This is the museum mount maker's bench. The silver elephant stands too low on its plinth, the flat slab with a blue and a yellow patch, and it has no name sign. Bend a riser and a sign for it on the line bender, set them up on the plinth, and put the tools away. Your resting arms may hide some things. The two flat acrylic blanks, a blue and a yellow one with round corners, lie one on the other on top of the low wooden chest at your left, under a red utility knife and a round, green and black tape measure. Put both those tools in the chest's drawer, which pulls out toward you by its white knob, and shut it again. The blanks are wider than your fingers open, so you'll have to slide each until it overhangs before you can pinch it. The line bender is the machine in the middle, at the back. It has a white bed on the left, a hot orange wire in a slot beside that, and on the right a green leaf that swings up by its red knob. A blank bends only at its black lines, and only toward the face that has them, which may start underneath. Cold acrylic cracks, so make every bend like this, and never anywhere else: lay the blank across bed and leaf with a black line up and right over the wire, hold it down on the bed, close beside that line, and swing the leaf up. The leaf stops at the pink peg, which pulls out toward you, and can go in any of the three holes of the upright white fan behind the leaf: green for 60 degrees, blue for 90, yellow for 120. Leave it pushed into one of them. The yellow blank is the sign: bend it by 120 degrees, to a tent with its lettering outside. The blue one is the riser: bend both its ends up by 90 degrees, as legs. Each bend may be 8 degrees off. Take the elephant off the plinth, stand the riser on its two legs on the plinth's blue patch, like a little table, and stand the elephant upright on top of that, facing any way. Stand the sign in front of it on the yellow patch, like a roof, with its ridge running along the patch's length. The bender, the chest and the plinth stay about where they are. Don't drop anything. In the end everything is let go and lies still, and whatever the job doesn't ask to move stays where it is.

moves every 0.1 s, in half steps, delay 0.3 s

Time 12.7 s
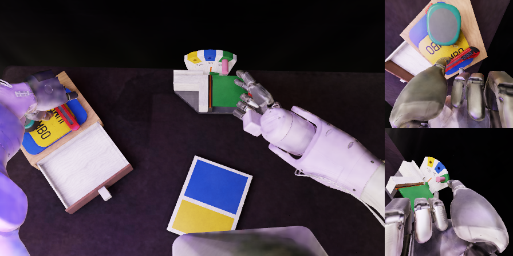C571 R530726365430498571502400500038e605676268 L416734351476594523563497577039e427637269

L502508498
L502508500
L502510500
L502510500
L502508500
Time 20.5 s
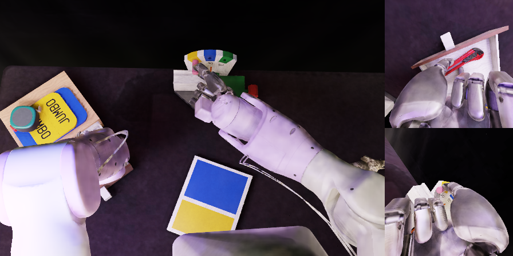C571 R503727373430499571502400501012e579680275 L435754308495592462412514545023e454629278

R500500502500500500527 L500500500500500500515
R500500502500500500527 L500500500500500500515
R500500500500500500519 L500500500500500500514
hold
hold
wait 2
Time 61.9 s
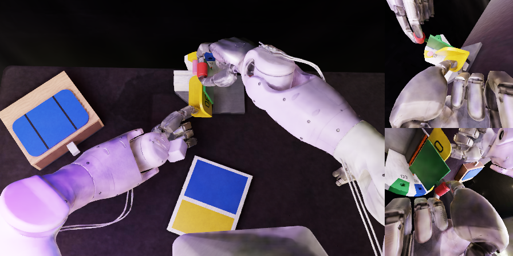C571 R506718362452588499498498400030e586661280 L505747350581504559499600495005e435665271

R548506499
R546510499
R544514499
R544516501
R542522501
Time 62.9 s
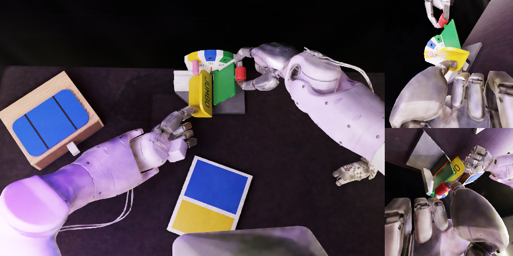C571 R531724362452588499498498400030e600662275 L505747350581504559499600495005e435665271

R526542500
R522544499
R516544499
R514546501
R508546501
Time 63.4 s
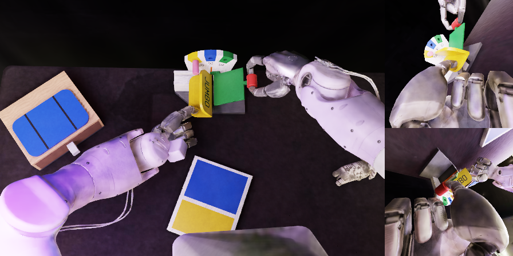C571 R538734361452588499499498400030e601666274 L505747350581504559499600495005e435665271

R504544500
R500532500
R498522500
R498512500
hold
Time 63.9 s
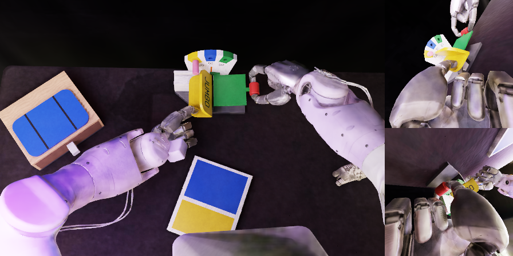C571 R541745361452588499499498400030e596672274 L505747350581504559499600495005e435665271

hold
hold
R498500500502500500520 L499498480
R498500500502500500520 L501496462
R500500500500498498513 L498480436506510494498
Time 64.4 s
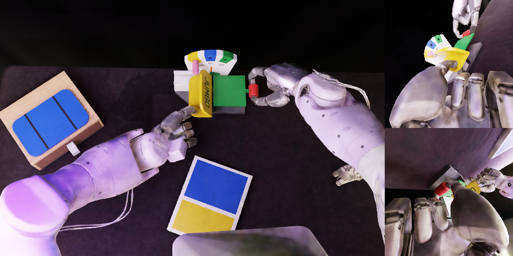C571 R541747361452588499498498400030e595674274 L505747350581504559499600495005e434665270

L498464416511520491498
R510480501 L491438427517540487498
R520460499 L490414443523556483498
R538438478485502519496 L485414459523562487498
R545426455469502538500 L484420467520566493498
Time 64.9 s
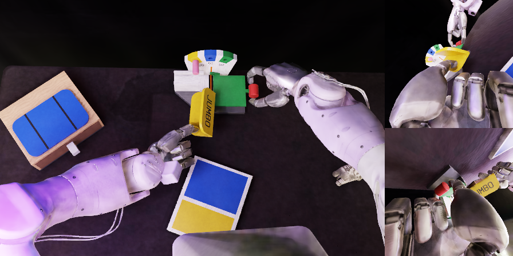C571 R541747361453588498499498400044e596673273 L505741334588497548503600500005e426661267

R536422444461502549491 L484424475516566499498
R514424437456500557492 L485428479512564505498
R492422441458496561490 L491446485508546505498
R474420446462496564494 L495464492506530504498e508490507
R457420451464494566491 L498482496504516502498
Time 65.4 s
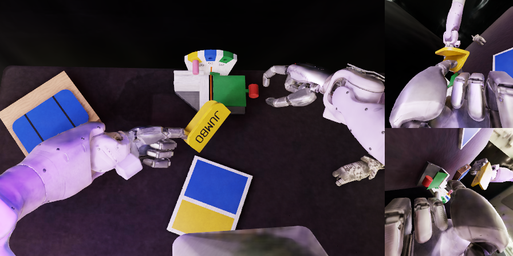C571 R548730353432572483501478402038e609668269 L501722324599486495514598511005e420651265

R449422455466492566493 L500492500
R431432453474492558494
R419440451479492549500e493540486
R432462463488494529500e495534488
R452480475495498514500
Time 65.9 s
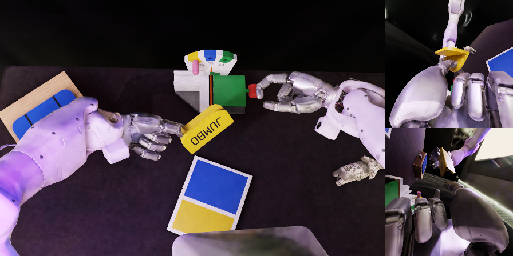C571 R539705338408504462532453418019e613673264 L499714321595490470514598512005e422648266

R477492488
R496500498
hold
hold
hold
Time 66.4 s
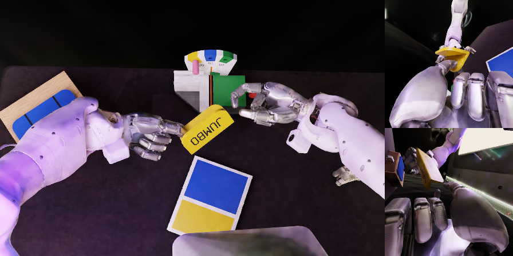C571 R526698331410483460543454423017e612679262 L499714321595490469514598512005e422648266

R484498493
R469496486502500502500
R467496484
R469494484
R475496490
R480498495e492516495
R488500497500500502495e494518494
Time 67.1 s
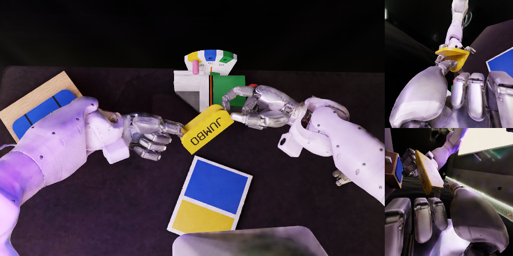C571 R521697328410483460544455422017e612679262 L499714321595490469514598512005e422648266

R496502500500500502495
R500500502500500500495
hold
R500500500500500500493
R500500500500500500495
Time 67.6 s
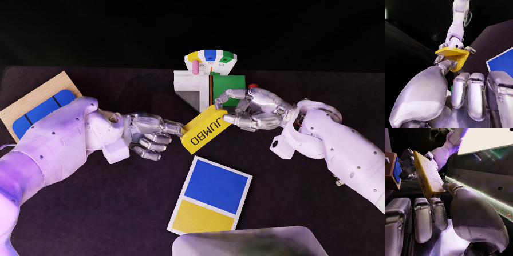C571 R517697327410482460544455422010e611682261 L499714321595490469514598512005e422648266

hold
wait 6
L500500500500500500517
L500500500500500500517
L500500500500500500510
hold
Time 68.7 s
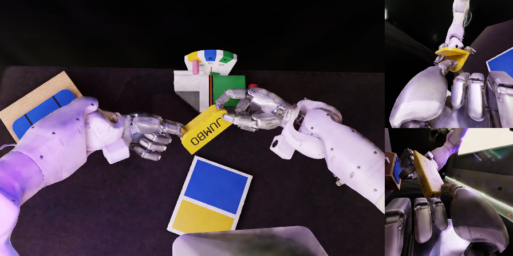C571 R517697327410482460544455422005e611682261 L499714321595490469514598512005e422648266

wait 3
L480504507
L461506513
L428510521497498514508
L402512532496498526508
L387510537497498546520
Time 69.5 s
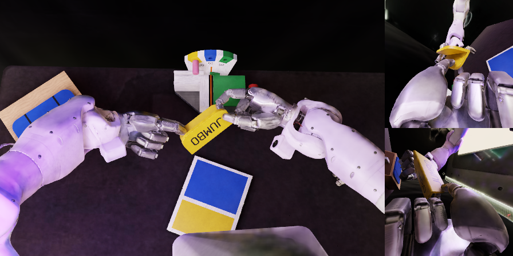C571 R517697327410482460544455422005e611682261 L496714323595490469515598513016e422647266

L385512534496496562517
L383508540502494564524e518436507
Re498512494 L383512538506496567517e537434518
R509502489490504505498e511518479 L389516543509498569524
R518506477479508513498 L391522543511498569517
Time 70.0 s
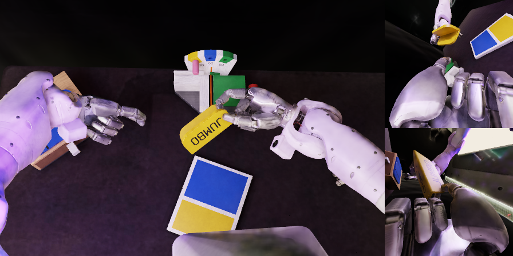C571 R517697327410482460544455422005e611682261 L468718331592526472475596510041e421640266

R527520462459516519498 L393530543516496567520
R528530446442520524498 L397536545518496567514
R520542439435522518498 L403540546522498566510e558496528
R510546441431520513498 L407544544524500564505e564508532
R504548442429518509498 L433530536517502547500
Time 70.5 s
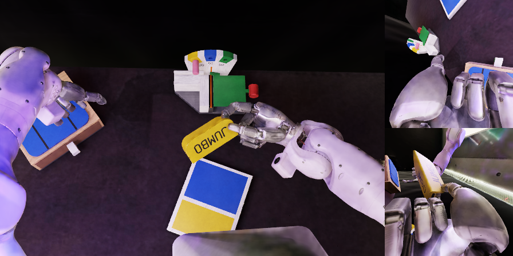C571 R521699321411463474544443431005e617685253 L437724343558579482422561516077e430630270

R500546446427516505498 L457524521512500531500
R499542448428514501498 L477512511507500516500
R499542450428512497498 L496504500e526500508
R499540454428510495498 Le528498508
R497538456428510495498
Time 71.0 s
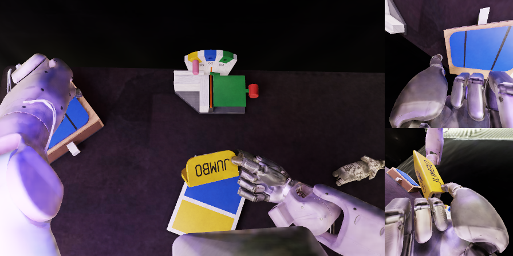C571 R523711308414453521541413473005e627685238 L417732352519598497404519522083e440632275

R497536456428510495498
R497534458428510493498
R497534460428508493498 Le522502505
R497534462428508493498 Le526502508
R496534464428510493498
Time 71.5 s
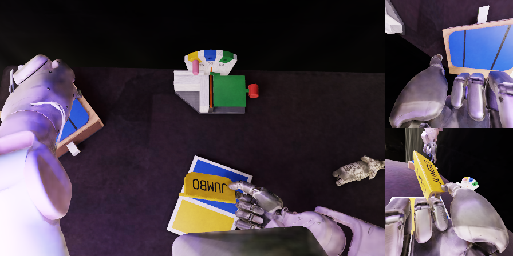C571 R523724296417485554537413533005e631683233 L417732352518598497404518523083e444632276

R494536466428510493498
R495554462434510496498e480510529
R495570460442510496498e480506531
R497564480470506498498 Le524504506
R496550496494502500498 Le524504506
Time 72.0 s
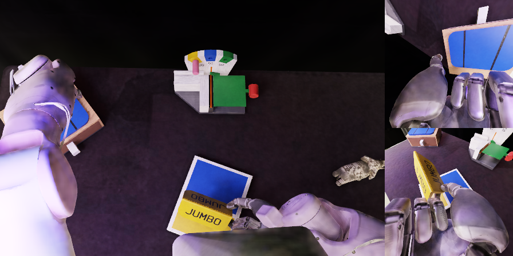C571 R522737285423531555537451579005e628686236 L417732352518598497404518523083e446632277

R498524500
Re499492508
R498496504e501490510
R500496506
R498496504
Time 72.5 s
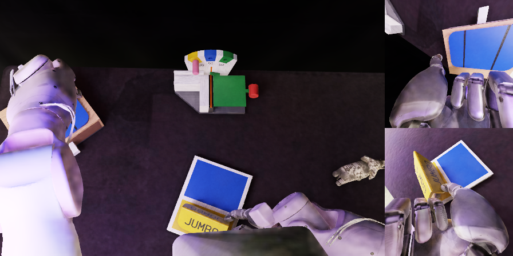C571 R522751280425544550539467586005e625688239 L418732352518598497404518523083e448632277

R498496504
hold
hold
hold
R500502502
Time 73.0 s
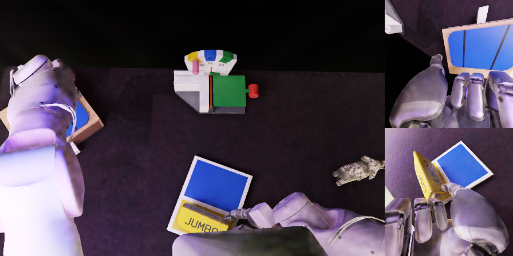C571 R522751281425543551539467586005e625687240 L417732352518598497404518522083e449632277

R500506502
R500508500
R500506500e501484518
R500506500e501480522
R502504502
R500504498
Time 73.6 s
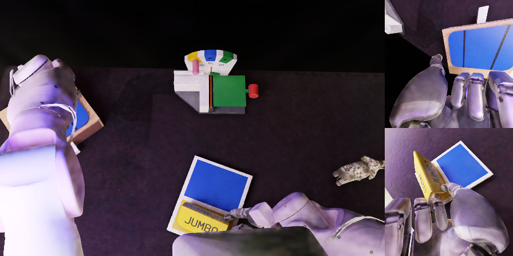C571 R522751281425543551539467586005e625687241 L417732352518598497404518523084e449632277

R500504500
R500506500e499488514
R500506500e499484518
R500500500
hold
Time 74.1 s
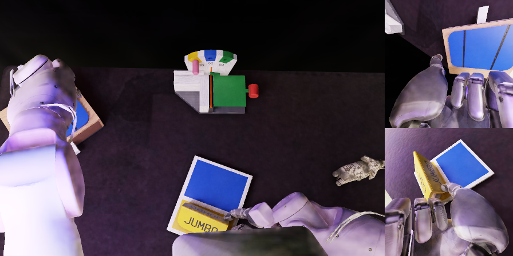C571 R522752281425543551540467586005e625684244 L417732352518598497404518523084e449632277

R502500500
hold
R500500498500500500514 L492516501
R500500498500500500508 L484532505
R500500500500500500512 L488540501
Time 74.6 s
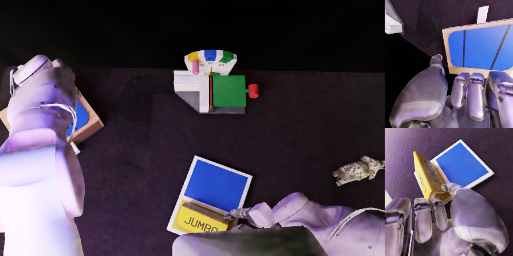C571 R522752281425543551540467586005e625682246 L417732352518598497404518523084e449633277

R500498498500500500509 L496538500
R500498498500500500505e499486514 L503522492
Re499484516 L509506487
R515502491498504500500 L512498477
R527502486498508500500 L508498468e518466499
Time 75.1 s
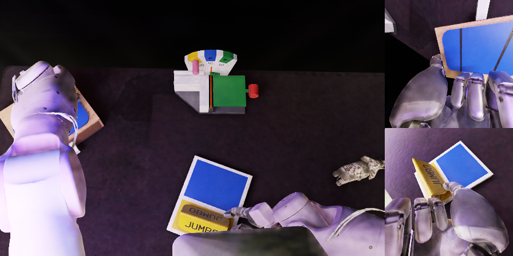C571 R522752281425542552540466585016e626682245 L415740352518598497404518523084e448639278

R541492483502518498500 L506498464e518466499
R551484481504526498500 L509498462
R548468503531510490500 L508498464
R542454527557492480500 L506498468
R535450540568484478508 L503498484
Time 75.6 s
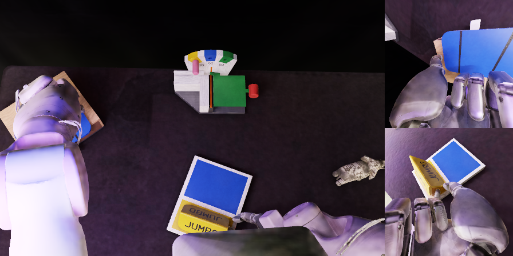C571 R528750278431542559548466581016e630677242 L418740344518598497404518522084e451633278

R533456546568482478508
R528462554566480476507
R526466560566478476500
R526470562566474476506
R526472564564474474505
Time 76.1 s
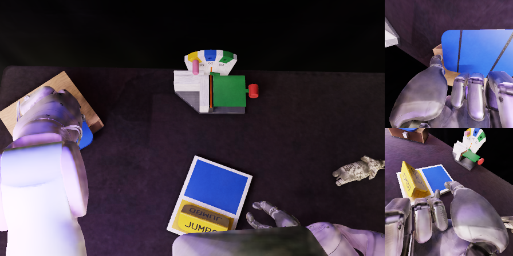C571 R538738287430518569531421553024e636671234 L419740339518598497404518522084e452628277

R524474566562472472506
R522474566560470472505
R520476567558470470507
R519478569558468468505
R519482573556466468506
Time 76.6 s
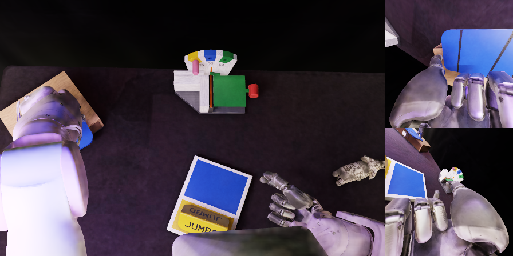C571 R544728304415498553501400499032e637668234 L419740339518598497404518522084e452628277

R519484573554464466500
R515486573551464461506
R513490575549464459505
R509498579547462457507
R507504581545462455505
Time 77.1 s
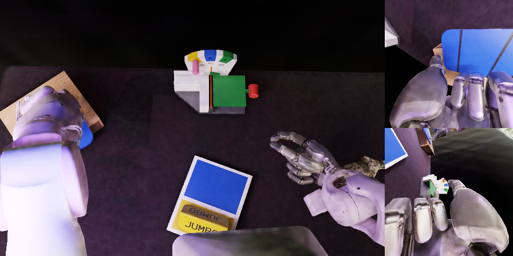C571 R548723320404504527482415450040e635666240 L419740339518598497404518522084e452628277

R499512578541464451505
R493520576540464449500
R487530571538464446500
R485536571534466444500
R482538567530468444500
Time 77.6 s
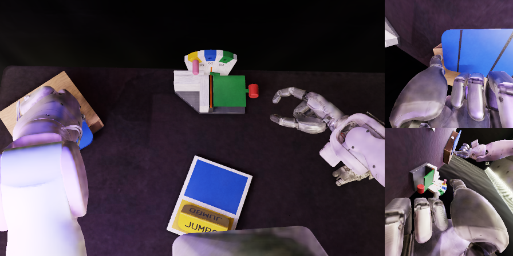C571 R550725340408540502478455413049e626664255 L419740339518598497404518523084e452628277

R480538565528472444500
R485530547519480457500
R488518531512486471500
R495510514507494484500
R496502502
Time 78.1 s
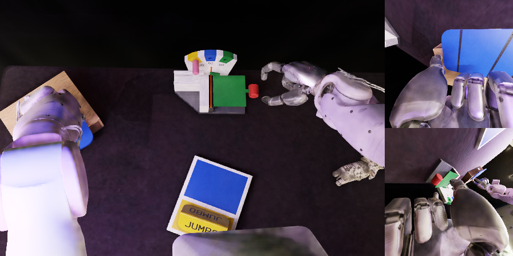C571 R547736359444583498495494400050e605663273 L419740339518598497404518522084e452628277

hold
hold
hold
L498478500498498496500
L496458502498498494500
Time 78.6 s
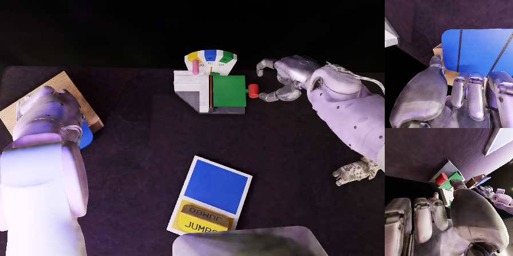C571 R546738362453588499499499400050e599662275 L419740339518598497404518522084e451628277

L499462486492492469493
L504476468486484443493
L501478460486474433490
L503480458486470433493
L503480456490466435490
L503482454492460437493
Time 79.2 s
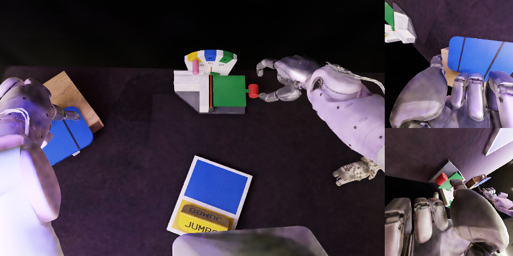C571 R546738362453588499499499400050e599662275 L420733336540591493410541515079e443624274

L501484452496452444489
L499484450497448448492
L495488450501442452488
L493496447505438458492
L485508449508434468487e448492434
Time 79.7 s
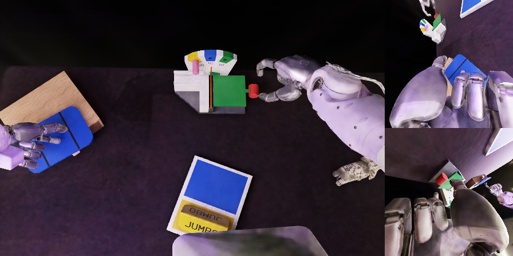C571 R546738362453588499499499400050e599662275 L422728322587548514455587481057e420625261

L479518451510430475491e452500435
L479534460513428485488
L478546470514428493493
L486554493518432503500
L495560514519436513500
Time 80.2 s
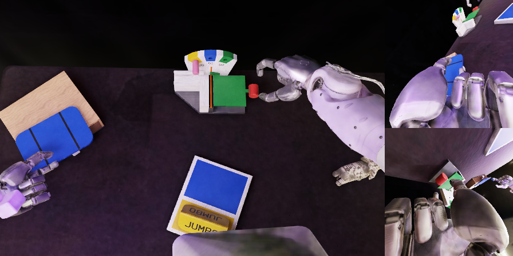C571 R546738362453588499499499400050e599662275 L420730310571518568499597475033e406625245

L503550514513454513500
L505536510509470513500
L504518506506486506500e505530512
L502506500e496510496
hold
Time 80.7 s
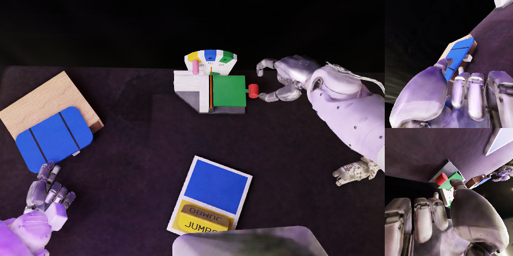C571 R546738362453588499499499400050e599662275 L418743311525507597502600492028e402638245

hold
hold
R490518499 L503502518
R482536501 L507504539
R474544498 L513506545
R474540498 L513506545
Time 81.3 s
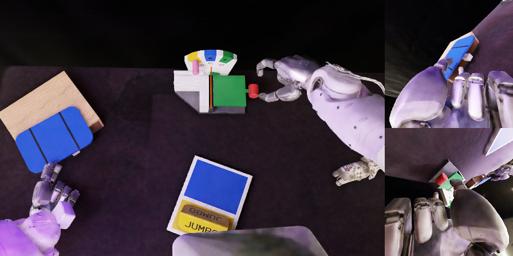C571 R546739362453588500499499400050e599663275 L418744313521506598501600494028e403642247

R484524497498498502460 L506504524500500500472
R494506498498498502460 L502502506500500500472
R500500500500500500483
R500500500500500500483
R498500500500500500483
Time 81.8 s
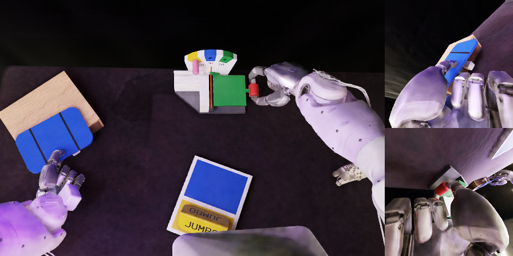C571 R542747362453588499499498400029e592669276 L421745322521506598501600494005e407643251

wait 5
L508482503
L518464505
L547446515500506502498
L577436523500510502498e495466488
L600450529502518500498e504482502
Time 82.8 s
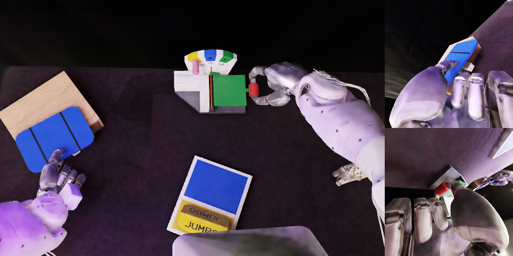C571 R542747362453588499499498400029e592669276 L422743322521506597501600493005e407642251

L608472527502526500498
L619490526500528500498
L621498524500528500498
L621506522500528500498
L621510522500528500498e541524541
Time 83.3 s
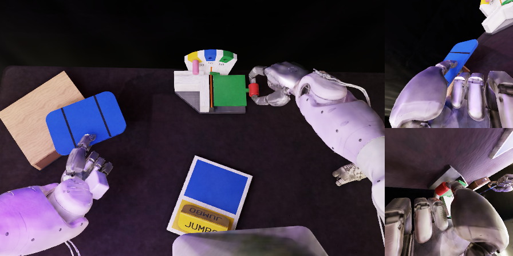C571 R542747362453588499499498400029e592669276 L446732328536506593499600494005e409636253

L621518520498528500498e542532539
L619522518498528500498
L619526522500526500498
L617530524500522500498
L599536543500514500498
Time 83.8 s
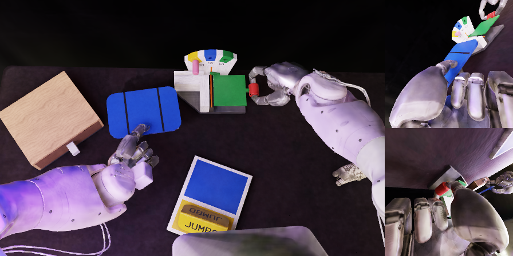C571 R542747362453588499499498400029e592669276 L475734334557506582498600494005e420640265

L580542561500508500498e567560524
L549534553e545552513
L523524542
L509512523
L504504504
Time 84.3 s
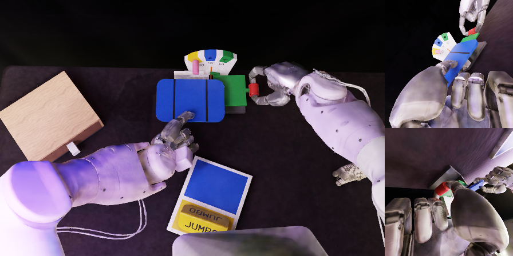C571 R542747362453588499499498400029e592669276 L502742345569506572497600494005e438652275

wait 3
L502502498
L504504498500498498498
L502504500500496496498
L502502500500496496498
L502502500
